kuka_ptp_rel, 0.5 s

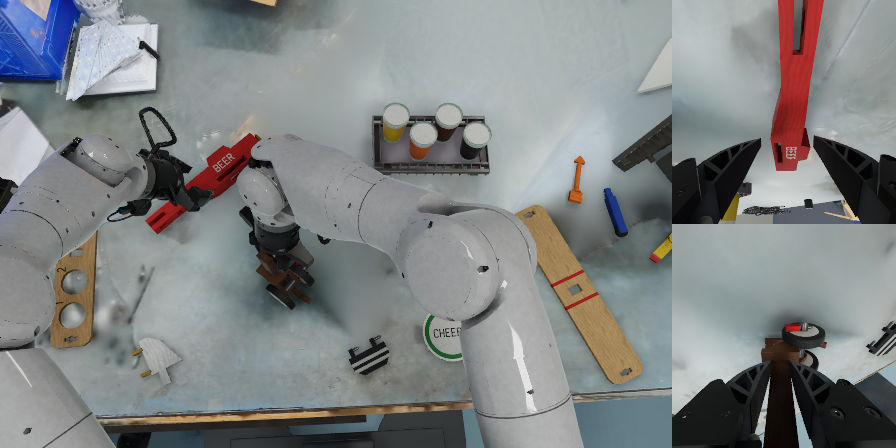R joints 17 -101 -50 -63 -120 5 -61, 392 105 93, -21 12 -97, -67 -74 5, 22. L joints -19 -58 69 -66 78 -9 33, 571 249 65, 32 -37 -87, 75 66 0, 75. Camera 120 6 1026, 34 -2 -94, -5 -100 0

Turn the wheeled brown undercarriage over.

R: PTP_REL {A1 -0.75, A2 0.59, A3 1.39, A4 0.16, A5 -1.58, A6 -1.36, A7 -0.58}
R: GRIP(35.1)
L: GRIP(75.9)
